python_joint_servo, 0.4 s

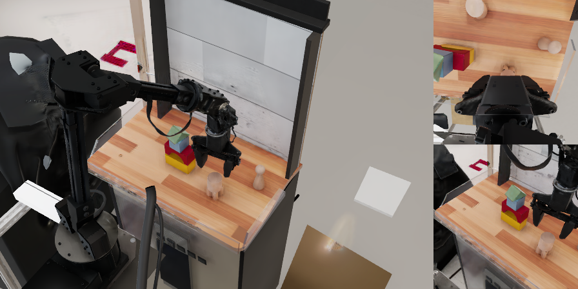R joints -16 9 30 2 52 -24, 267 -85 82, -1 1 -100, 10 -99 -1, 49. Camera -285 -423 843, 58 35 -74, 52 -85 0
arm.servo_j([-0.271, 0.152, 0.530, 0.038, 0.916, -0.423])
arm.gripper.move(0.049)

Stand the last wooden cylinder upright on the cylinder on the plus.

arm.servo_j([-0.126, 0.254, 0.268, 0.039, 1.078, -0.297])
arm.gripper.move(0.050)
